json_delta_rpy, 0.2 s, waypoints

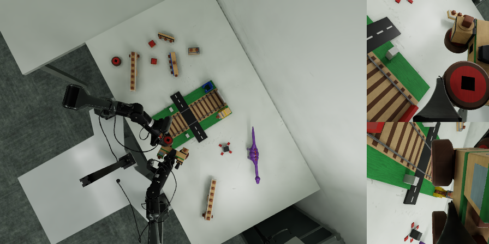R 203 -74 187, 71 49 -49, 37 33 87, 31. L 206 -2 200, 20 -73 -65, -61 -62 50, 51. Camera 294 -5 1331, 2 4 -100, 88 -47 0

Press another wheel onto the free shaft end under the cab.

{"right": {"position": {"x": 0.2, "y": -0.2, "z": 0.3}, "rotation": {"roll": 0.7, "pitch": 0.1, "yaw": 1.0}, "grip": 0.00}, "left": {"position": {"x": -0.2, "y": 0.0, "z": 0.0}, "grip": 0.10}}
